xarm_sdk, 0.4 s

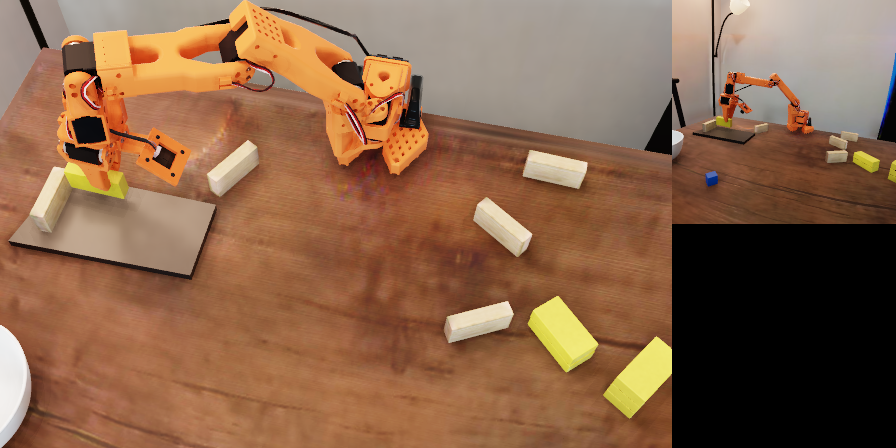R 126 -248 54, 2 -6 -100, -100 3 -2, 14. Camera 529 74 700, -52 -11 -84, -21 98 0
arm.set_servo_cartesian([126.4, -247.7, 54.2, -178.8, -3.6, -91.9])
arm.set_gripper_position(104)

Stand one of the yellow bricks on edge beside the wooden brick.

arm.set_servo_cartesian([125.9, -251.6, 41.1, -178.5, -4.4, -91.4])
arm.set_gripper_position(0)
